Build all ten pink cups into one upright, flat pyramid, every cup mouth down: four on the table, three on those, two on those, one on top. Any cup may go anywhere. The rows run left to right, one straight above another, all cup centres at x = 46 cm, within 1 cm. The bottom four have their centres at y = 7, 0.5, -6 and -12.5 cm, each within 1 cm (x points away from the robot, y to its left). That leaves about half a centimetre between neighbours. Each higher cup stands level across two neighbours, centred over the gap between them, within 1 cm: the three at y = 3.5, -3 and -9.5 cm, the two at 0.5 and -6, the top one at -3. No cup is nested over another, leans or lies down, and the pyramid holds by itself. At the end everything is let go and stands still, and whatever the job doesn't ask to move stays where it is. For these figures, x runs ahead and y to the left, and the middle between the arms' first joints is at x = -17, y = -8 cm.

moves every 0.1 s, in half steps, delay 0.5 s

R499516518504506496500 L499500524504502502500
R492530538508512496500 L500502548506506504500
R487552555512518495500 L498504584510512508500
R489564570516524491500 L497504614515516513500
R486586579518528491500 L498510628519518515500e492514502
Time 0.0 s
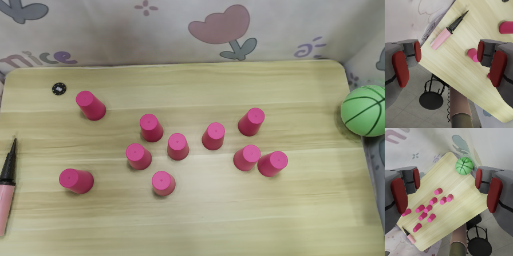C572 R599543300500595532575521437106e593498241 L395608260500600499573501568106e425550239

R484600587520532491500 L500514638521520515500e482526503
R484608577524532497500 L498526636523522517500
R487612567526530503500 L500534634527524517500
R486610547526528511500e499644486 L511550617531524517500
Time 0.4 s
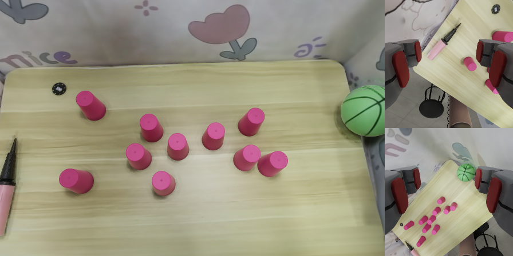C572 R599551309509592538568522430106e586511246 L393608274495600505577501564105e426550239

R489604528527526515500e513642477 L521564601533524518500e504610456
R489596514529524519500 L539574564529520513500e503620438
R484596501529522525500 L548576540527518513500
R475592487529524531500 L565572513526512509500
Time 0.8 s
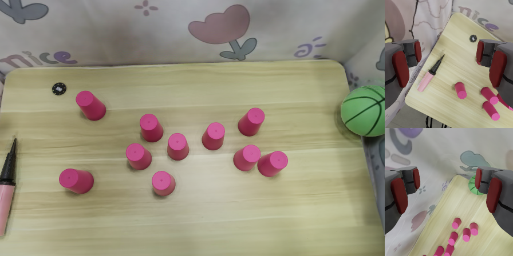C572 R598568325523584548553531421106e576534249 L392610300486597522584500554105e424553239

R469590475526524535500e522618413 L578568492524508507500
R448592460522522539500e526602409 L593568470522506507500e501586382
R436592449518520541500 L604566455522504507500e482578379
R419584440506514542500 L603560447518504509500
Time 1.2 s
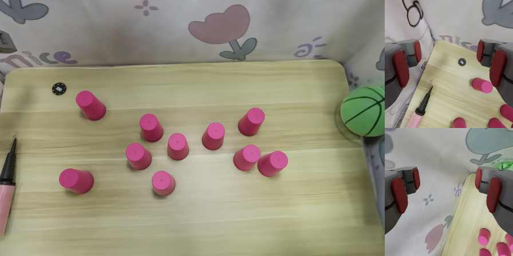C572 R594591334526573563528556422106e576568240 L397623324479584550593501537106e427576227

R405580434498510542500e503538428 L603556443516504509500
R399570437494506540500e512528449 L586544450514504505500e479524441
R399566439490500536500 L570538455510502504500e471518469
R397560437486500537500 L547522470508502504500
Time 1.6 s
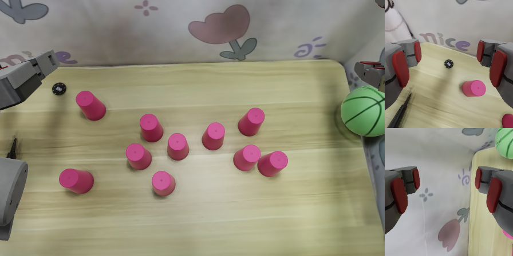C572 R585609328519566573496575434106e577590222 L414636322477571567594499534106e431594205

R397556435484498537500e504512466 L531514479
R393552433482496537500e515514473 L515510489
R399548435482494533500 L504504498
R399542433482494535500 Le489502512
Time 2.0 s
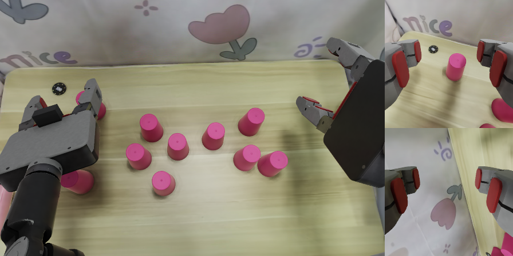C572 R567623317506569572472571435106e577599207 L432645312475562574595499532106e429602187

R395540425482494537500 Le487502511
R398534421482494537500e530516449
R404530417484494537500e542516448
R408526416486494537500
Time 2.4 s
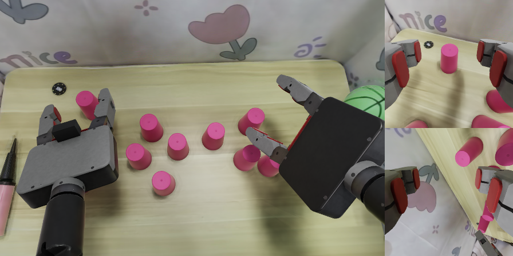C572 R541637301481576563454550426106e577601197 L439648308474559577595501531106e428603185

R408524412486494537500
R427518427491494530500
R447514439493496524500
R460508456497496518500
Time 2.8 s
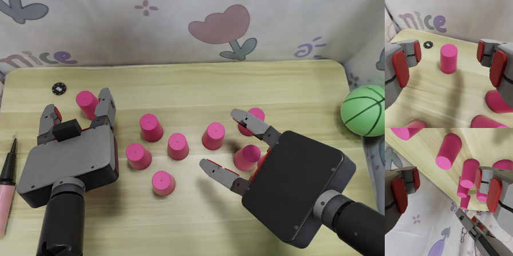C572 R517644285457574552447525419106e579603186 L439648308475559577595500531106e427603186

R472508465497496514500
R489506483498500506500
R502504496
R506500502
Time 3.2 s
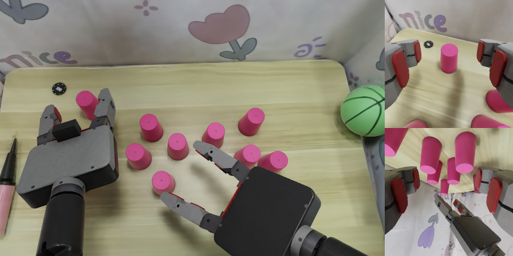C572 R498647268436564544447505415106e585604171 L439648308474559577595500532106e427603186

R504498504
R504500504
R504500504
hold
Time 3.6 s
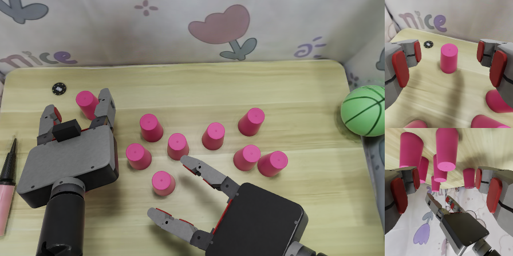C572 R493649262431559541448499414106e588603166 L439648308474559577595500531106e427603186

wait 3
L500520508502500502460
L497538518502498502460
L493548526
L489554532
L489542524
L491528518
L498512510500500500477e485500517
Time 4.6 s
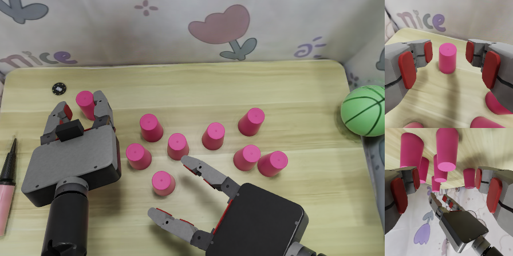C572 R493649262431559542448499415106e588603165 L440651309474558577595500532067e426603187

L498504502500500500477e485500513
L502498502500502500505
hold
hold
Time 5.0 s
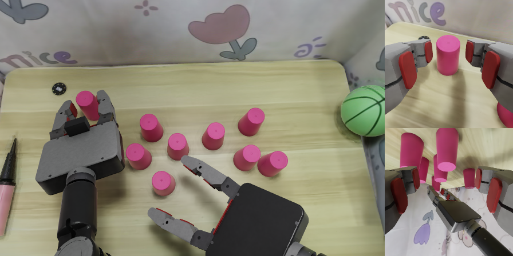C572 R493649262431559542448499415106e588603165 L438660314474558577595500532066e424603191

hold
hold
hold
hold
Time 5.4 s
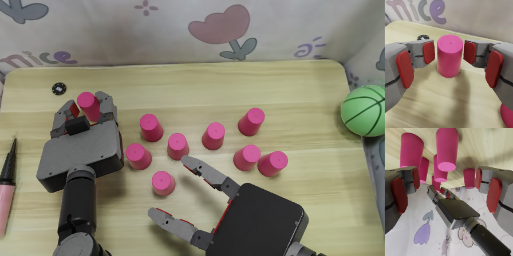C572 R493649262431559542448499415106e588603165 L437662315474558577595500532044e422603193

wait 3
L506482502500504500500
L512464507500506500500
L545452524502524500500
L574446541500542500500
L596464554500554500500
L609488561500562500500
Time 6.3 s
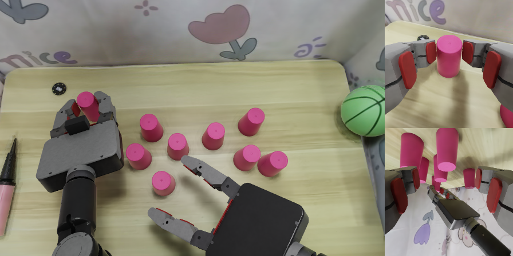C572 R493649262431559542448499415106e588603165 L437662315474558577595500532043e422603193

L599502559502558500500
L586514550502552500500e451478558
L562524537500540500500e472478547
L545522530500526498500
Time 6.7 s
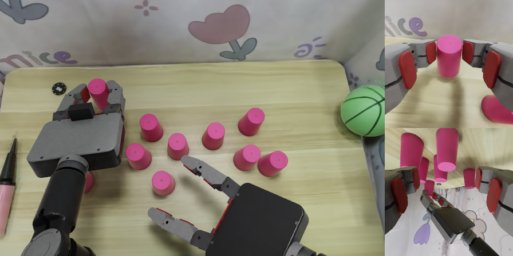C572 R493649262431559542448499415106e588603165 L446653320488559580599501514043e419603194

L523520521500514500500
L509516514
L504510506
hold
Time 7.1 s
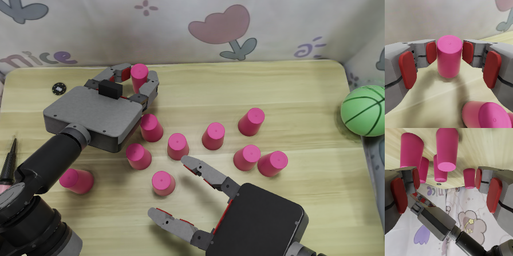C572 R493649262431559542448499415106e588603165 L472654332527559576594501466043e406600206

hold
hold
R492518506500498500460 L500506500
R485538511500498500460 L498514502498502500500
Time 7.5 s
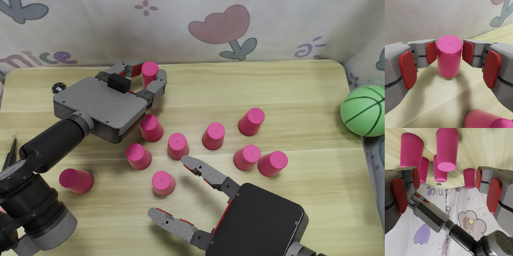C572 R493649262431559542448499415106e588603165 L476658336534559573590501457043e404597211

R481550515 L498514502
R477558517 L498510502
R481544513 L500508500
R488530509 L500504500
R494514504500500500476 L500502500500500500518
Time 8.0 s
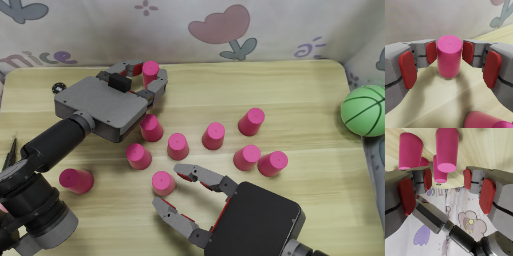C572 R492651263431559541448499414066e588603166 L476659336534559573590501457043e405597212

R498504502500500500478 L500502500500500500518
R498500500502500500505 L500500500500500500505
R500500500e514504505
Re516506509 L496492492
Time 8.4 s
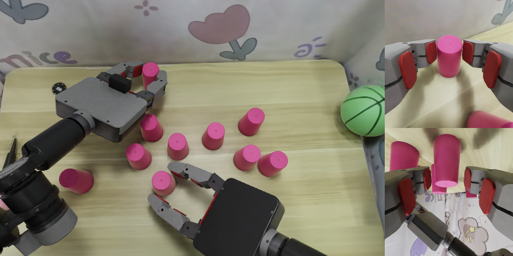C572 R488661266431559541449499414066e588604169 L476661337535559573590501456043e405597212

L493484486
R500500500500500500507 L483470469502498500500
L476458457502496498500
L459452436504488498540
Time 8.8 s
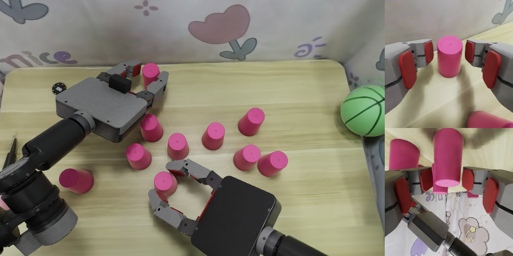C572 R487662267430558542448500414044e588604170 L476661337535559573590501456060e405597212

L445448423508480496540
L437464401506476496520e518540363
L433482389504476498506e531528349
R498482502 L435496381500474498500
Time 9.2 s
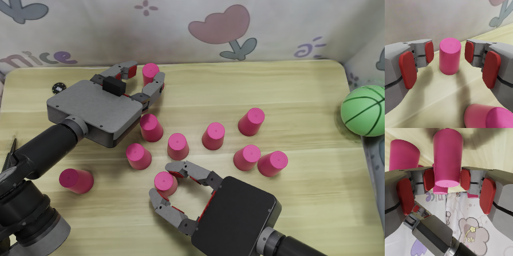C572 R487662267431559542448500414043e589604171 L474657333534558574591501458060e402598209

R498462506 L440504377498476500500
R493426526 L444508375496476500500
R490402540500502500500 L446512373496476500500e533460355
R489392566502504502500 L452512376494478500500e532446361
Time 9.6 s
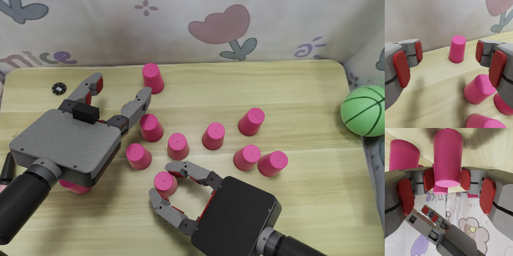C572 R487662267430559542448500414043e589604171 L463646318525554581595502470102e400606189

R494400582500504502500 L448518373490478500500
R501426606502506502500e487490618 L461512394492480500500
R510460621e514488621 L470512413494484502500
R520494629502504498500 L481506441496490500500e514454447
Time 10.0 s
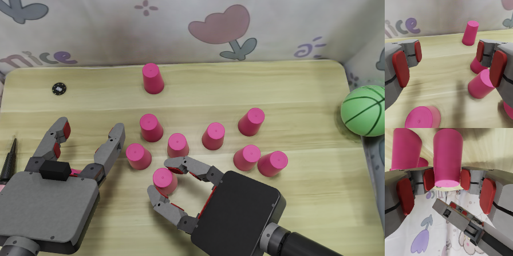C572 R487652269431560541449500414043e586604176 L447645289508553584600501490105e405604156

R524516633502508498500 L486504459496494500500e520460457
R522538623500508500500e532474586 L489504477
R523550617500506500500e536472584 L498502494
R527562605500506498500
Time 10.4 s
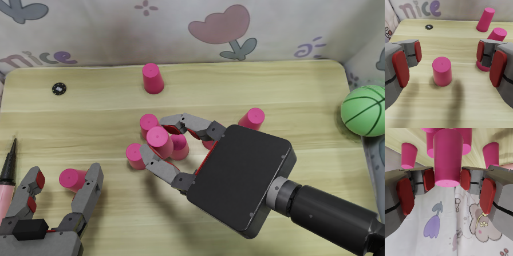C572 R485635285431558543446499416044e579603192 L438647268495557582600500505106e409594135

R520556591500508500500 Le519484487
R513552569500506498500 Le523480485
R507548554500504498500 L496504496
R502540536 L500500500
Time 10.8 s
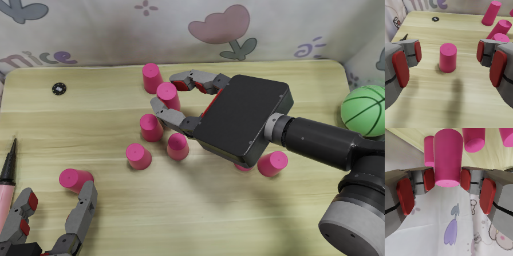C572 R490640314434559547442499418043e584598214 L435648258491559580599500511106e412586126

R501528524500502500500
R497518516 Le523480487
R498516508e507488516 Le525480487
R498506504e509494512 L496502498
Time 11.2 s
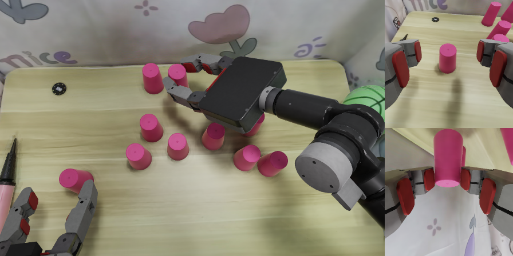C572 R493652331436559549439500421043e585592225 L436648259491559580599500511106e414585125

hold
hold
hold
hold
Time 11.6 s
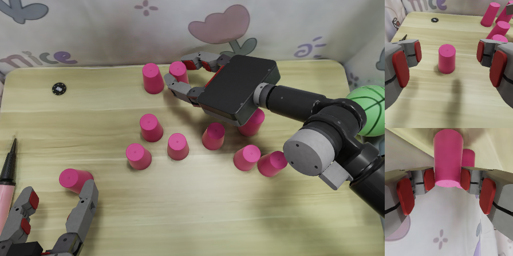C572 R494658337437559550437500422043e584586230 L436648259492559580599500511106e415584124

hold
hold
hold
hold
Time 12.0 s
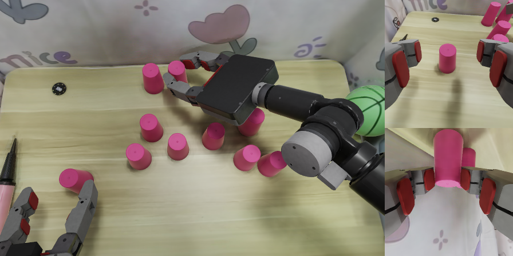C572 R493659337437559551437500422043e585586232 L436648259491559580599500511106e416583124

R498506502 L498518510502500500460
R498514502500502500500 L495538520502500500460
R498514502 L493550528
R498514500 L493556532
R498508500 L495544528
R500506498 L495528520
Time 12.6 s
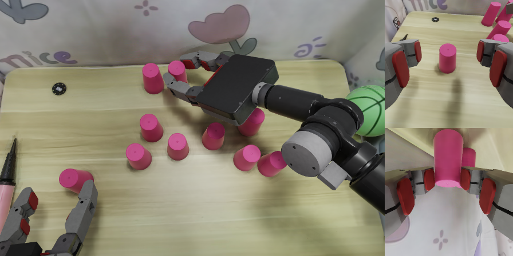C572 R493659338437559551437500422043e585585232 L435648259491559580599500511085e416583124

R500502500500500498518 L498512510500500500477
R500502500500500498518 L500502506500500500477
R498500498498500500505e512500507 L500500502
Re516500509
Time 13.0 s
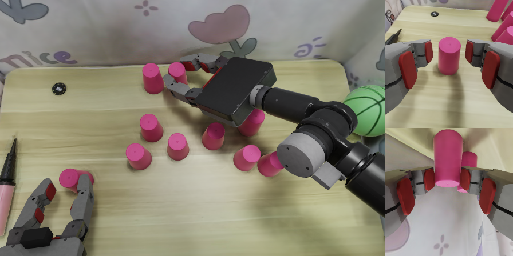C572 R493662338438559551436500423043e584584233 L434659264491558581599500511066e415589129

R508496498502500498540
R508490494500500500540
R511478484500500502520
R521474477498502500507
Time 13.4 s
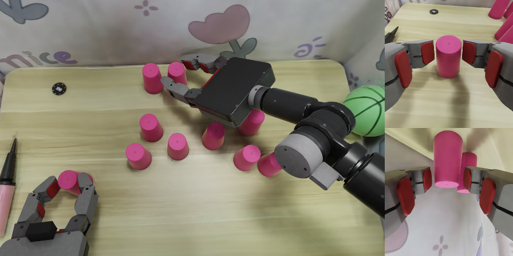C572 R492662338438559551437500423060e584584233 L434662266491558581599500511041e414591132

R522466467498506500500
R520458461500508502500
R519462443500514504500 L506488504
R521468429500520502500 L510474508
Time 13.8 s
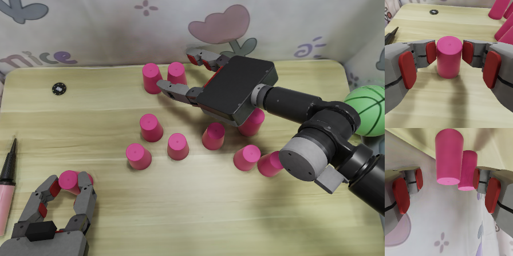C572 R494659337438559552436501423100e586586231 L434661266491558581599500511043e414591132

R526480403498520502500 L525458527500504500500
R533488387498520504500 L538448542500508500500
R538496382500518504500 L549444556500510498500
R538496376500518506500e511512352 L555442569500512498500
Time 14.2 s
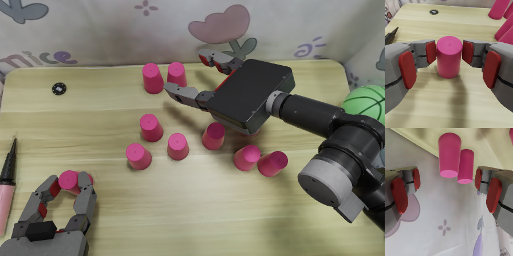C572 R500653333440559554433501426106e590594223 L434661266491558581599500511043e414591132

R529496389498514506500e516500379 L558438583502518498500e524542583
R518494407498508504500 L560438589502522498500e507552604
R505496432498506506500 L552444588502526498500
R494492452498504508500 L544452588502528498500
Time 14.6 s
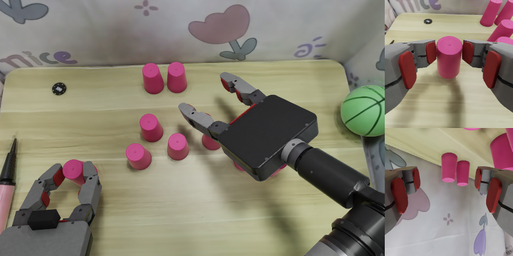C572 R512649313452560565421503439106e587604194 L440653273494559581600502506043e422592136

R481488473500500508500 L530464579502526498500
R473486487500498508500 L521472573502526498500e445526610
R470488491500496506500 L513480567502524500500e429520603
R470486493500496506500 L503488564502524502500
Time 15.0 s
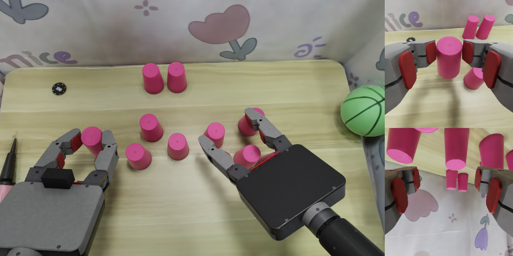C572 R524650294461560569414503449106e588604170 L452642289506560580600501491043e427599153

R472486493500498508500 L501498558502524500500
R470484495502498508500 L497504556502522500500
R482492495 L494518554500520502500
R490496496 L491524556502522502500
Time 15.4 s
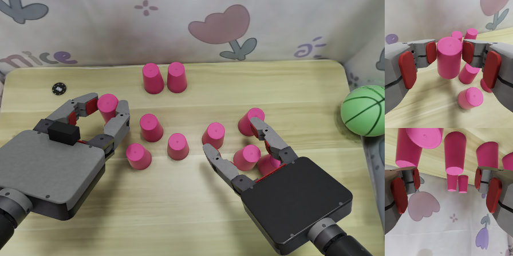C572 R526650290462560570413502450106e588603164 L459636303522559577596499473043e423605173

R494498498 L489536556502522502500
R496498500 L485550555500520502500
L488556549500516502500
L488558547500516500500
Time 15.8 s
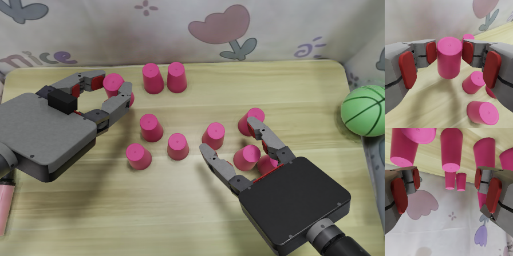C572 R523649290460559570414501450106e589603164 L460637317537559572589500454043e406605192

L493550532498512500500
L495538524500506500500
L501528516
L502522508
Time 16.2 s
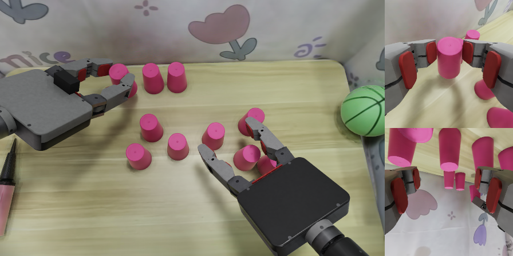C572 R523648290459559570414500449106e589603164 L460646327548559565580501440043e393599204

L502510504
hold
hold
hold
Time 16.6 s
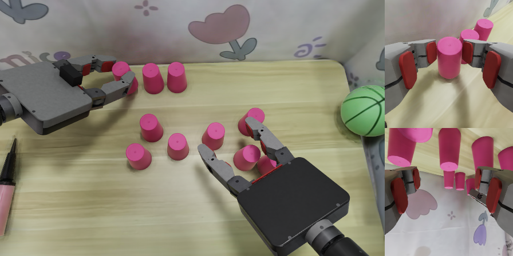C572 R523648290459559570414500449106e589603164 L458656334553559561575501434043e387593213

R494518508498500500460 L504504502498502500500
R487538515498500500460 L508512504
R485550523500500500494 L506510506
R483560525 L506508502
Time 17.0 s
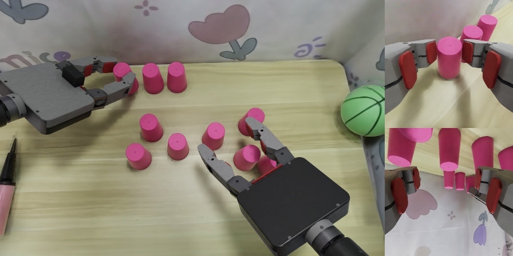C572 R523648290459559570414500449106e589603164 L458658335553559561575501434043e388593214

R487546519 L502506500
R491530514e507506522 L500504500
R496514508500500500484e515508519 L500502500500500500518
R500504504500498498482 L500502500500500500518
R500500502500500500508 L500500500500500500506
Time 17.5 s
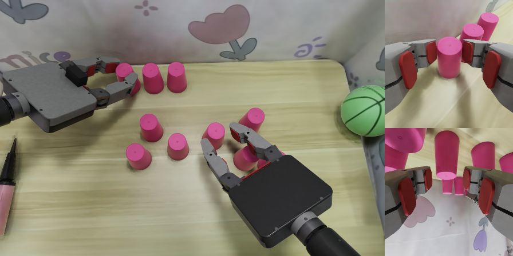C572 R519657292459559569414500449061e588603167 L459660336553559560575500434043e389592216

R500498500
L494490494500500500540
L489482485500500500540
Re514504509 L489472479500494500518
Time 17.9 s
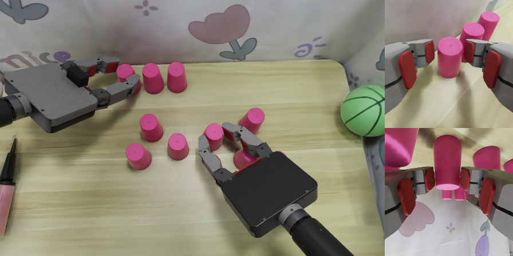C572 R518663295459560569414499449044e589604171 L459661336553559560575500434057e389592216

Re516504509 L489466473498488502506
L497472474496484502500
L509476480496480502500
R496480508500498500500 L517482483496476502500
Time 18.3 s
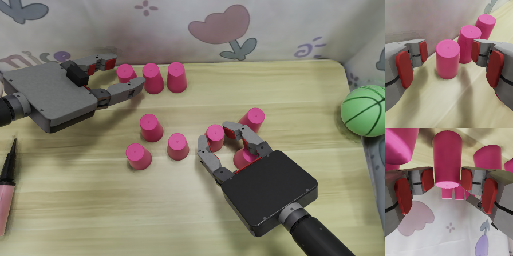C572 R517662296458559569414499449042e589604171 L460659335554559560574500433092e389593214

R493462514 L521482483496476502500
R476442549502490500500 L525482479494474502500
R458432580500484500500 L527482479494472502500
R465454614502484500500 L531482473496472500500
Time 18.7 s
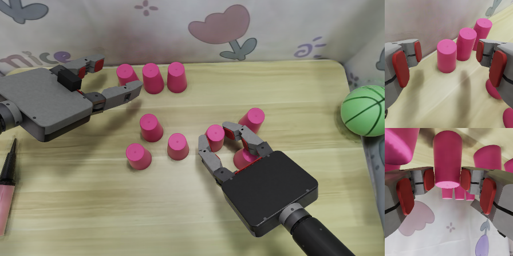C572 R518662295459559569414499449043e591605173 L457653330546562564581500441105e393598207

R470478637502486500500 L534482466498472500500
R494508630502488498500 L531486441502476500500
R507522614502488500500 L530488423506480498500e519512429
R512526583502492500500e512462579 L523498395510488494500e473524399
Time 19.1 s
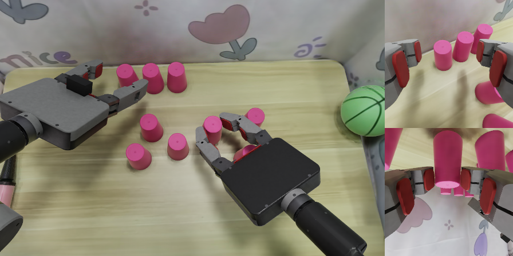C572 R514655302455560566417499445043e591605183 L460649326531565569591501459106e411602200

R513528557500496498500e500470552 L514502375516498499500
R505520532 L504508370516502499500
R507526514 L498520362512506499500
R504510510 L499518384508508498500e448470367
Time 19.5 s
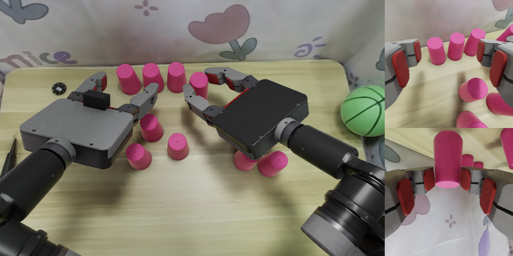C572 R507650325447558562423499436043e593602210 L466645319518565574597501476106e427602191

R506504504 L496520412506508500500e467464398
R506502502 L493514440
R506502502 L496512458500502500500
R506502502 L499504480
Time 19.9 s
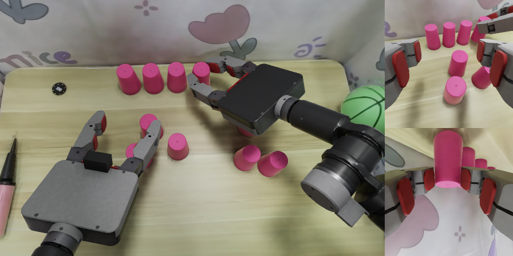C572 R509659337445559559426499432043e595596222 L468645292516555582598500481106e418604162

R504500500 L498502494e503494488
R504500500 Le506496492
hold
hold
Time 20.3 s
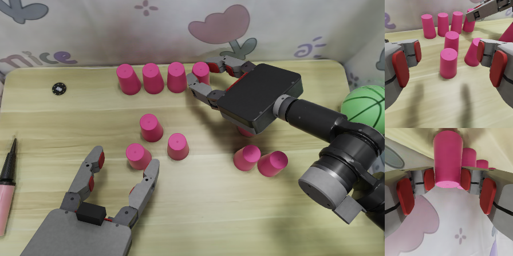C572 R509659337445560559426499432043e594595223 L468647276520551584597500476106e410599143

hold
hold
R500506502 L502520510502500502460
R498512504500498500500 L503540520502500502460
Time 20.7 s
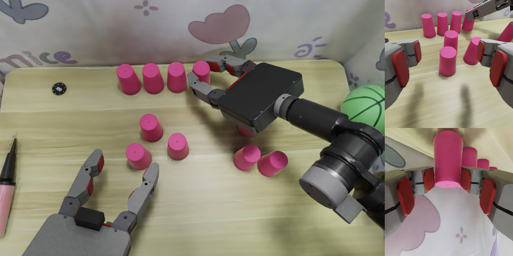C572 R509659337445559559426499433043e595595223 L468647274521550584597500476106e409598141

R498512502 L505554528
R500510502 L506558534
R500508500 L503544528
R500504500 L501530520
R500502500502500500519 L502516510500500500477
R502502500500500500519 L500502504500500500477
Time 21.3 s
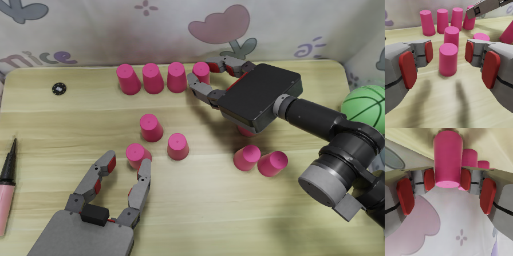C572 R509661338445560559427499432043e595594224 L469653276520550584597500476066e409599143

R502500498500500500505
L500500500500500500505
R504492496500500500540
R511486488500500500540
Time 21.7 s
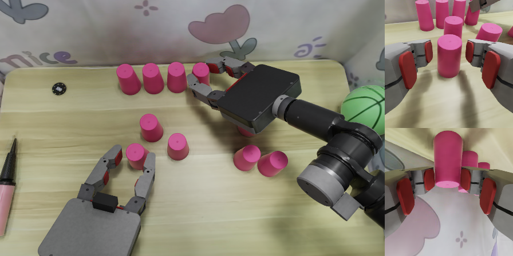C572 R509662338445559559427500432049e595594224 L470662281520550584597501476057e409602150

R519470479500504500520
R523460469498506498506
R513460469498516498500
R505464470498524498500e435522437
